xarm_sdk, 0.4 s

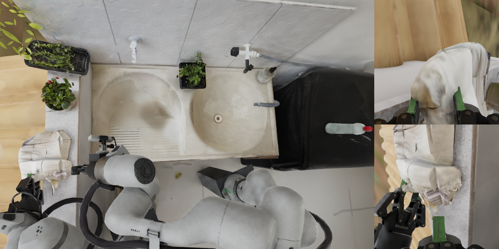R 397 328 361, 24 67 -70, -24 -66 -72, 0. L 432 530 252, 77 -1 -63, 63 -11 77, 38. Camera 351 62 1170, 7 -20 -98, -37 -92 16
right.set_servo_cartesian([397.1, 328.3, 361.4, -134.3, 0.1, -19.8])
right.set_gripper_position(0)
left.set_servo_cartesian([432.4, 529.9, 252.3, 129.4, -4.2, 85.6])
left.set_gripper_position(357)

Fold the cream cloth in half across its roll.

right.set_servo_cartesian([397.1, 328.4, 361.3, -134.3, 0.1, -19.8])
right.set_gripper_position(4)
left.set_servo_cartesian([433.6, 531.9, 253.3, 129.4, -4.8, 85.4])
left.set_gripper_position(105)
